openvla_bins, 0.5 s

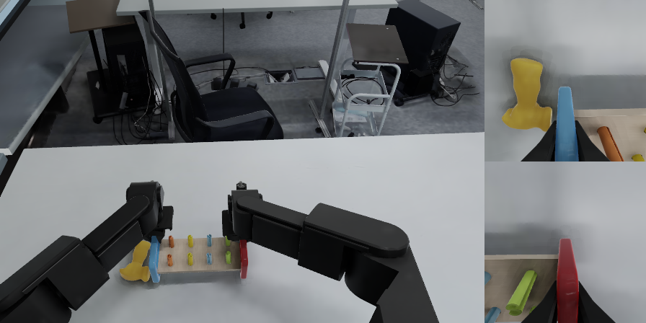R 1 196 932, -3 62 78, 100 -3 6, 15. L -219 197 933, -1 72 69, 100 -4 6, 15. Camera 910, 1 -69 -73

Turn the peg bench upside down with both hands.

126 128 127 128 128 128 33 128 128 128 128 128 128 1
